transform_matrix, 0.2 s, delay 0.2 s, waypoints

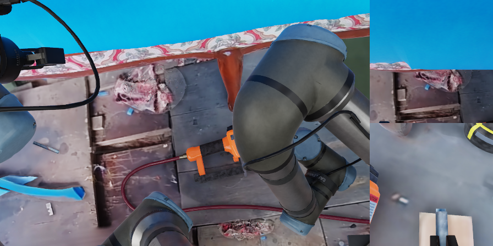R 407 -83 54, 43 18 -89, 43 -90 2, 9. L 381 365 654, 49 0 -87, 1 -100 0, 87. Camera -1 -11 1228, 37 16 -92, -2 -98 -18
right matrix: 0.799 0.425 0.426 0.407 0.383 -0.905 0.185 -0.083 0.464 0.015 -0.886 0.054; gripper: 0.009
left matrix: 0.872 0.009 0.490 0.381 0.010 -1.000 0.000 0.365 0.490 0.005 -0.872 0.654; gripper: 0.087

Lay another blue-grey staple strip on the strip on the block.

right matrix: 0.801 0.425 0.422 0.407 0.383 -0.905 0.186 -0.083 0.461 0.013 -0.887 0.050; gripper: 0.000
